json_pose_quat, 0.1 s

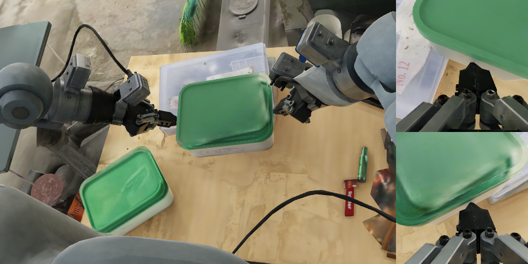R 409 -211 151, 17 63 -76, 95 -31 -4, 0. L 389 -25 150, 22 -63 -74, -88 -46 13, 0. Camera 12 -348 830, 43 35 -83, 16 -94 -31
{"right": {"position": [0.409, -0.211, 0.151], "rotation": [0.220, -0.763, -0.543, -0.271], "gripper": 0.000}, "left": {"position": [0.389, -0.025, 0.150], "rotation": [0.234, 0.809, -0.467, 0.271], "gripper": 0.000}}

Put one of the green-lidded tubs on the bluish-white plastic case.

{"right": {"position": [0.456, -0.168, 0.157], "rotation": [0.246, -0.744, -0.557, -0.276]}, "left": {"position": [0.432, -0.009, 0.158], "rotation": [0.241, 0.809, -0.457, 0.280]}}
